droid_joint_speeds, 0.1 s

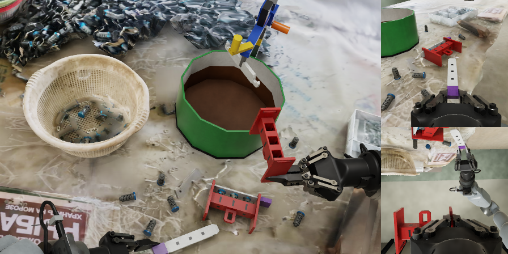R joints 4 17 -69 101 -105 -29 57, 345 -64 202, -4 100 0, -100 -4 0, 5. L joints 74 -11 0 -121 -37 1 22, 288 110 23, 29 -80 -52, -94 -34 0, 22. Camera 9 197 851, 55 -17 -82, -9 -99 14

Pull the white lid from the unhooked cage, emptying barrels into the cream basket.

[0.00, 0.00, 0.00, 0.00, 0.00, 0.00, 0.00, 1.00, -0.02, -0.10, 0.04, 0.06, 0.08, 0.00, 0.02, 1.00]
